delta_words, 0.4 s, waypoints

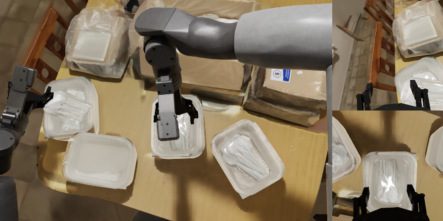R -37 734 220, 6 94 -33, -100 4 -7, 72. L -420 708 320, -12 56 82, 90 41 -15, 72. Camera 916, -8 94 32, 100 9 0

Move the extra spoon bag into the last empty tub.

R tipaway 0 open 1 L right 26 down 17 near 8 tipnear 16 cw 15 tipleft 15
